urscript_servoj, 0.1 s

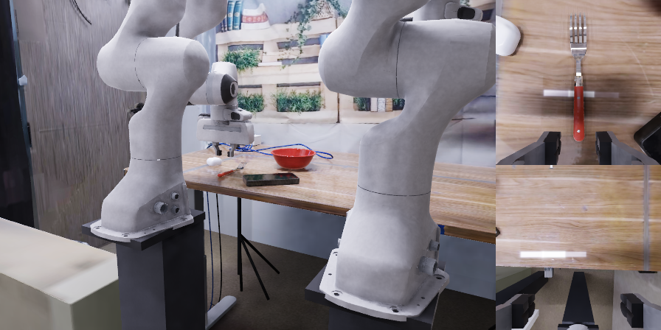R joints 1 -39 -1 -158 0 120 44, 335 -249 320, 2 1 -100, 2 -100 -1, 78. L joints 6 15 7 -148 -5 162 59, 429 356 76, -1 0 -100, 5 -100 0, 31. Camera -647 -361 319, 84 49 -21, 51 -86 0
servoj([0.0180, -0.6761, -0.0156, -2.7535, 0.0019, 2.1016, 0.7674]) # right
rq_move(1) # right
servoj([0.0995, 0.2599, 0.1244, -2.5775, -0.0875, 2.8299, 1.0378]) # left
rq_move(154) # left

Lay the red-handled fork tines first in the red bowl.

rq_move(0) # right
servoj([0.1061, 0.2821, 0.1157, -2.5697, -0.0983, 2.8427, 1.0454]) # left
rq_move(150) # left
